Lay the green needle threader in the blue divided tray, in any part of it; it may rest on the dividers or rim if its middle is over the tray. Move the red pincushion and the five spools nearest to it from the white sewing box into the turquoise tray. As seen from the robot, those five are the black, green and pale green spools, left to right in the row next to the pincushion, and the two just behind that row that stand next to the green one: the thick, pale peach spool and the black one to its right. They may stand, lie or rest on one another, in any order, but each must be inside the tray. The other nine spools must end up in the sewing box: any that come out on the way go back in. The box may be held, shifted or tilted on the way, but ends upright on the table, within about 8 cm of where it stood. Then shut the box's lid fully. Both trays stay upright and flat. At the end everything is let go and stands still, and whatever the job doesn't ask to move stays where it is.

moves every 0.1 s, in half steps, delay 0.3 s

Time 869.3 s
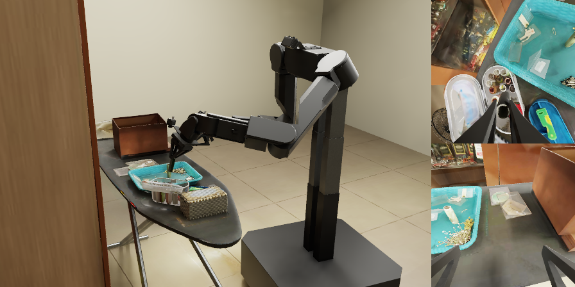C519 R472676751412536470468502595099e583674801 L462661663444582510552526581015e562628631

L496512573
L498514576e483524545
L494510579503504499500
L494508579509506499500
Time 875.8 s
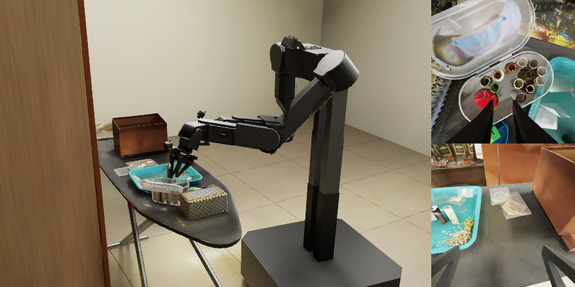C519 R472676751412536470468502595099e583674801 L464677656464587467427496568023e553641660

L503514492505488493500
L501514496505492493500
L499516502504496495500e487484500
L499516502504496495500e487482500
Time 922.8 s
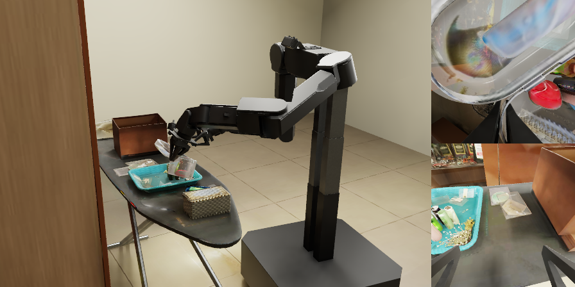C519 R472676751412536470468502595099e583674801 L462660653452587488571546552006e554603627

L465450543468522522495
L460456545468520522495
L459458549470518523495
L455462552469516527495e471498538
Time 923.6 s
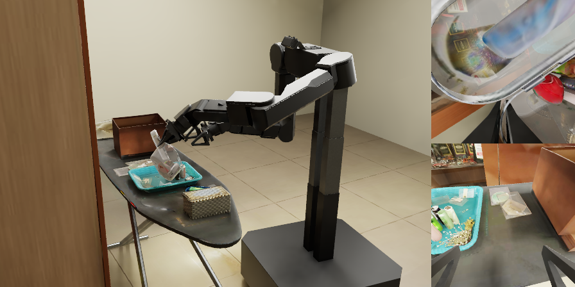C519 R472676751412536470468502595099e583674801 L448650667426560468562578505006e544600638

L482516532477498521495
L487510523483498517495
L491508518486498514495
L495502509489498513495
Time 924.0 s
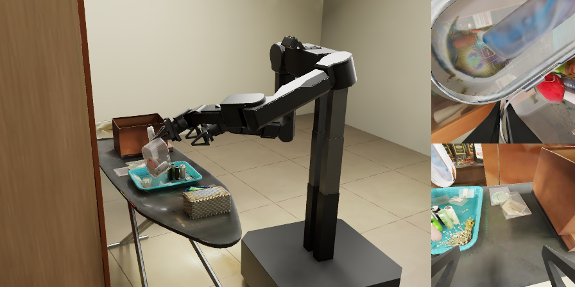C519 R472676751412536470468502595099e583674801 L441651679416539463546588488006e538604649

L497504508492498510495
L499502504493498508495
L498500506493500508495
L498498506495500509495
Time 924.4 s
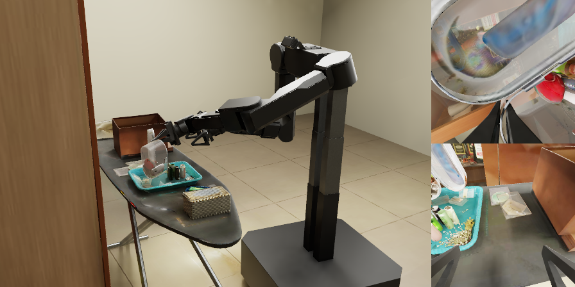C519 R472676751412536470468502595099e583674801 L440654684413528459538591482006e537608656

L498500506495498509495
L498500506493498508495
L497496503494500504495
L497492497
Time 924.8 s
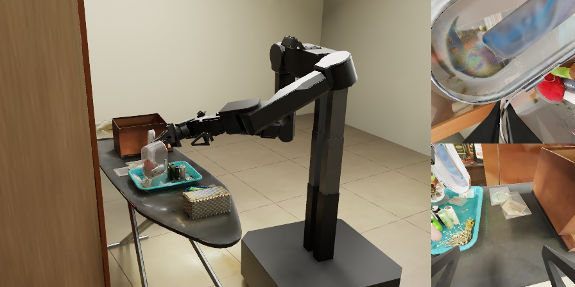C519 R472676751412536470468502595099e583674801 L441655686412523458533592481006e536611658

L495488492
L495488492
L495488492
L495486492
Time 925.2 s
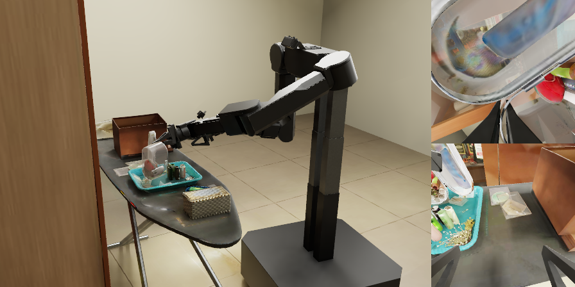C519 R472676751412536470468502595099e583674801 L441657687412521457532592479006e536612660

L495488492
L496490492
L496490492
L497490497
L496490499
L496490499
L499494497
hold
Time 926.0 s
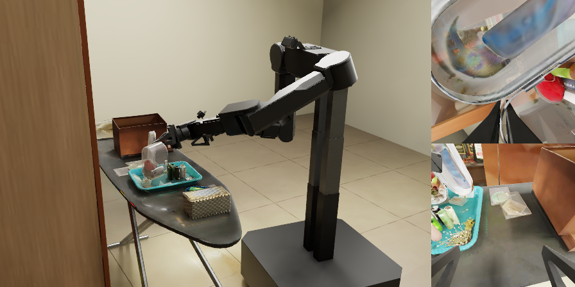C519 R472676751412536470468502595099e583674801 L441656687412520457532592478006e536612660

hold
hold
L507512515497500509495
L514522526493498519495
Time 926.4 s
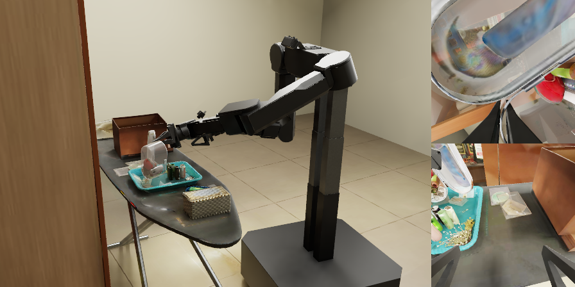C519 R472676751412536470468502595099e583674801 L440655687412520457531592478006e536612661

L520544527494496511495
L527558531495498507495
L524544522494498511495
L516532508496498505495
L514532507496498505495
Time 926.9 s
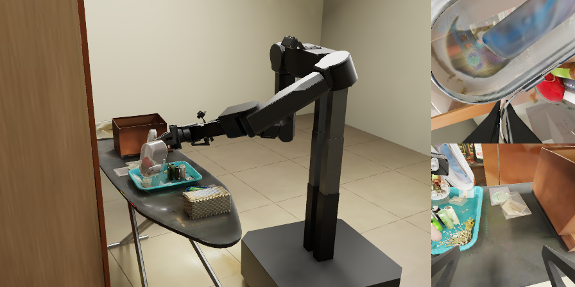C519 R472676751412536470468502595099e583674801 L442655690411505455519594473006e536615664

L514526514497500508495
L516534514499500502495
L517534513499500502495
L515530510499498504495
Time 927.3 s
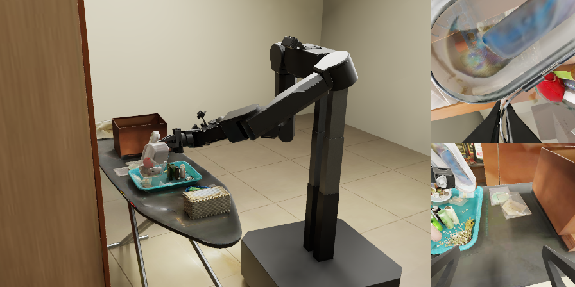C519 R472676751412536470468502595099e583674801 L444657691411496454511595470006e537619667

L516534508497498503495
L515534510
L512530507
L508520507e509520503
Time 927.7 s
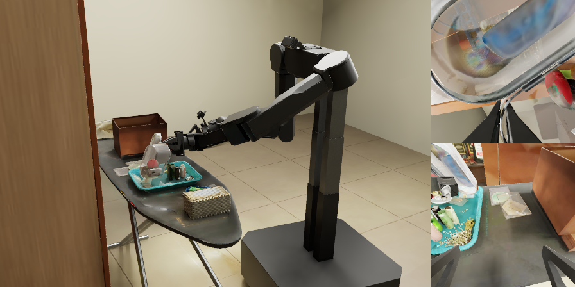C519 R472676751412536470468502595099e583674801 L445659692412490454506594468006e537621669

L508518507e509520503
L510524502506498496495
L508522503
L506516502
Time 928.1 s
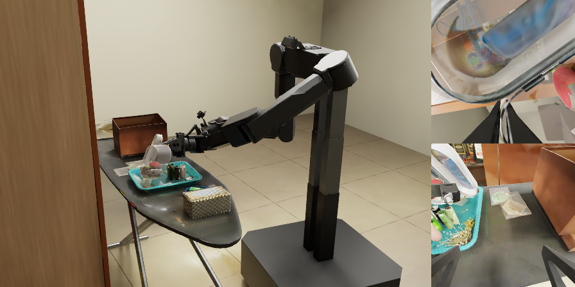C519 R472676751412536470468502595099e583674801 L446660693412488455505594465006e538623670

L503510503
L501504503
hold
hold
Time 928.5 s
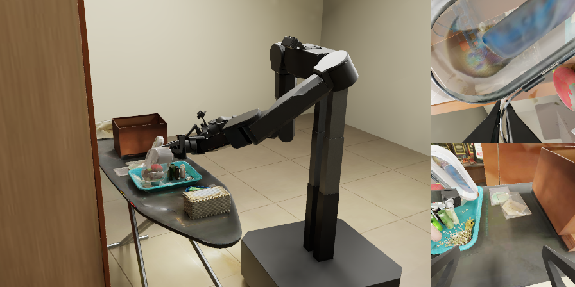C519 R472676751412536470468502595099e583674801 L447663693412490454506594466006e538625671

hold
hold
L492490493503500491495
L483478483510502480495
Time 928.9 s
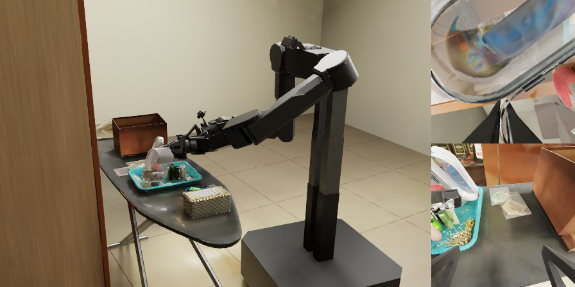C519 R472676751412536470468502595099e583674801 L447663693412490454507594467006e539625671

L475456480514504480495
L473446469511504483495
L470444465509502482495
L471442470511502483495
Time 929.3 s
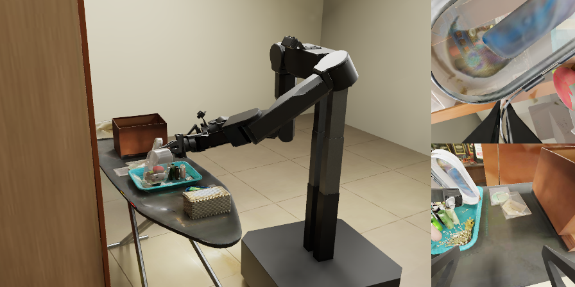C519 R472676751412536470468502595099e583674801 L446664693411503455518594471006e538623668

L479440460513504481495
L485438443515506476495
L499440427519502477495
L508440426520500480495
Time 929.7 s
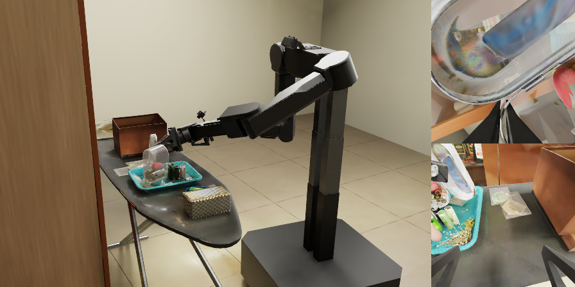C519 R472676751412536470468502595099e583674801 L441659688413523457535591479006e537614660

L522454442525500479495
L528460447527498480495
L532464448528496483495
L533466444527492484495e537492441
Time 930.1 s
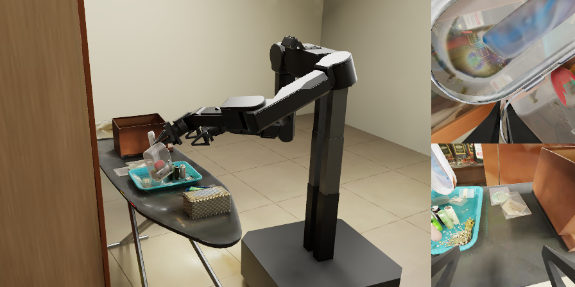C519 R472676751412536470468502595099e583674801 L443654676420548464554584492006e540606647

L533474446527488484495e536498449
L532486454532486484495
L533502457527486484495
L531508452527482484495
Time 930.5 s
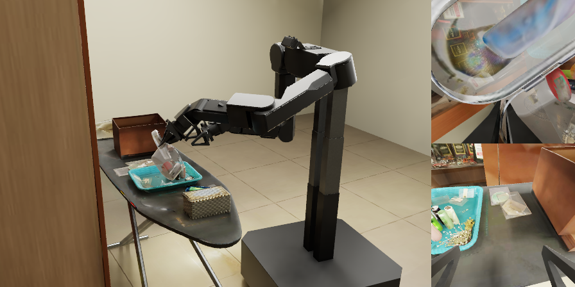C519 R472676751412536470468502595099e583674801 L451652667431567473567573512006e546603636

L530518454527480484495
L527520450527476484495
L527524455527474484495
L523522455526472488495
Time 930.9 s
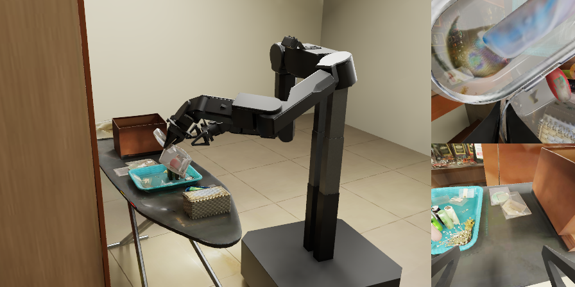C519 R472676751412536470468502595099e583674801 L457652661442580483573560534006e551604631

L523524462527470491495
L526524465524470492495
L524524470524468494495
L522522476523468496495
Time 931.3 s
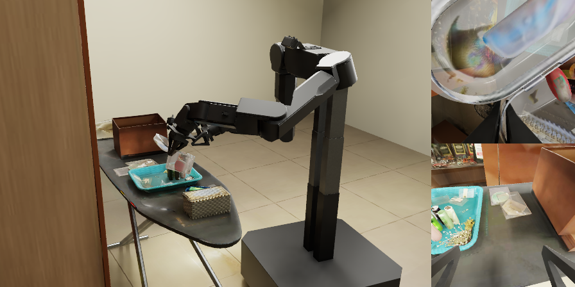C519 R472676751412536470468502595099e583674801 L461656656453588491570543557006e554608628

L521520484522470498495
L520518486522468499495
L518516492518468502495
L516514497518468504495
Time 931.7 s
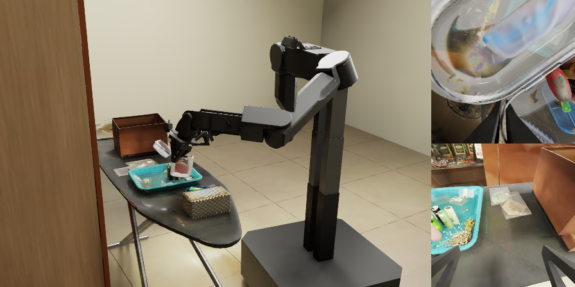C519 R472676751412536470468502595099e583674801 L465662652459591497556528578006e558615627

L513512500516468504495
L511510500513468505495
L508506501509468505495
L509504503505468504495
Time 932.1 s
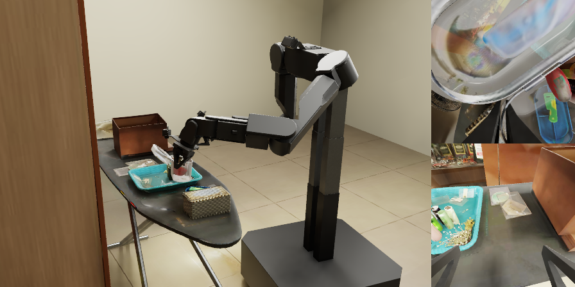C519 R472676751412536470468502595099e583674801 L468667649459591497532517593006e563622627

L503502510504468506495
L500498513502468505495
L498498510502468505495
L497496509502468507495
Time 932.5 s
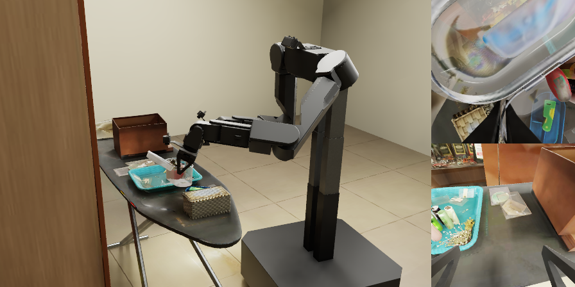C519 R472676751412536470468502595099e583674801 L470670646459591490504512599006e565628629

L497496508504468506495
L495496507504468506495e482500521
L496498499505466504495e480496518
L499502491502466501495
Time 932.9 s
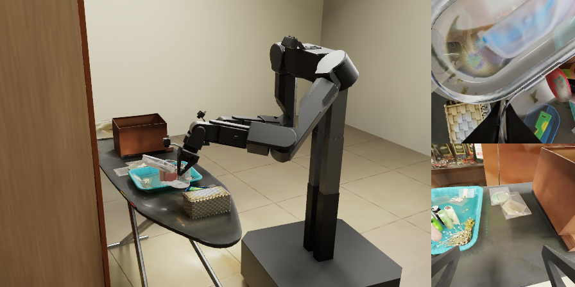C519 R472676751412536470468502595099e583674801 L470671645461590480477511597006e563632634

L496500492506468502495
L496498494508470503495
L497498490509472503495
L496502488509474503495
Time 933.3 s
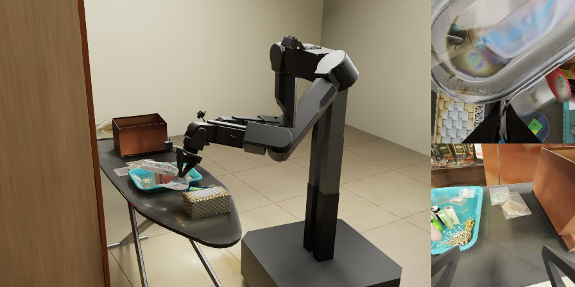C519 R472676751412536470468502595099e583674801 L471673645465590475452506587006e560634638

L497504490508482503495e490492503
L498508493504490501495e494490498
L499502487497496501495
L497498486497494503495
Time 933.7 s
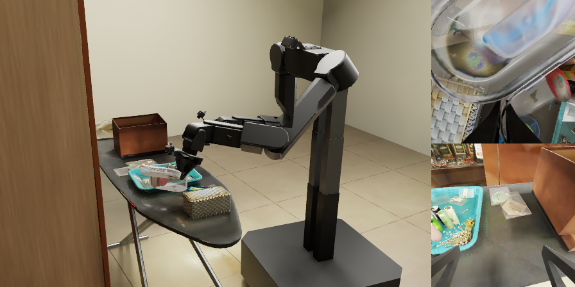C519 R472676751412536470468502595099e583674801 L471675644469592475435499576006e558635642

L498502489499494504495
L500506494501496503495
L498502499
hold
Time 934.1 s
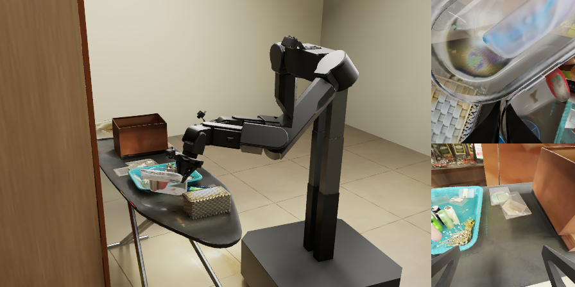C519 R472676751412536470468502595099e583674801 L472677642469591473432498573006e558635642

hold
L499498504
hold
hold
